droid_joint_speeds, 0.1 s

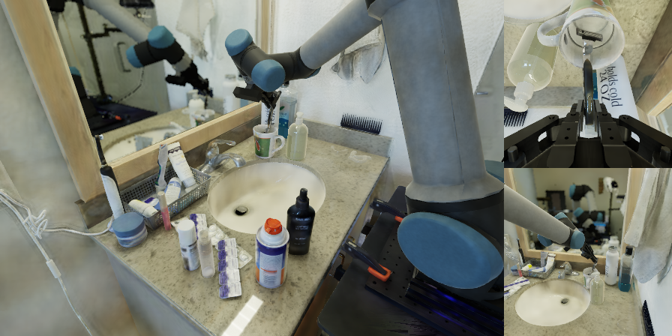R joints -203 -62 96 -143 -126 -119, 625 -275 198, 0 -65 -76, 100 0 1, 12. Camera 142 537 490, 49 -71 -51, -82 -57 0

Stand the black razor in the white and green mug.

[0.00, 0.15, 0.06, -0.21, 0.00, 0.00, 1.00]
